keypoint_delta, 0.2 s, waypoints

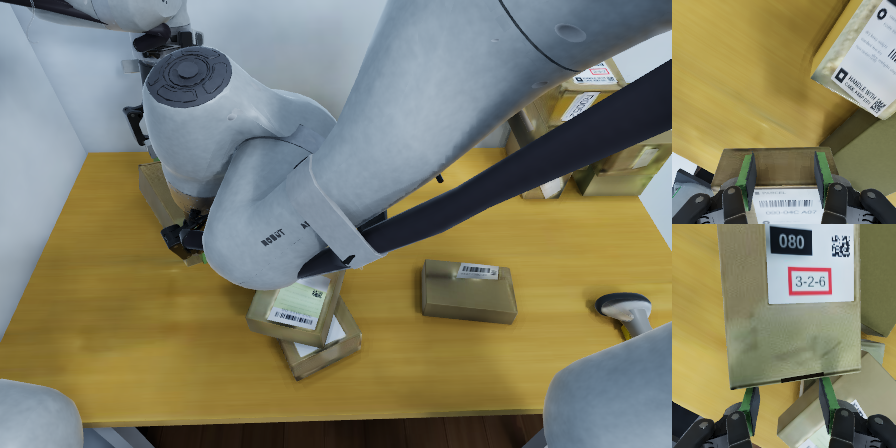R -158 541 423, -13 96 26, 83 -4 55, 56. L -270 548 618, -7 96 -28, 81 22 55, 55. Camera 716, 1 76 65, 100 -1 0

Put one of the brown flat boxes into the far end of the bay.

R443501520495495506493501494 L470506481489499491491497505
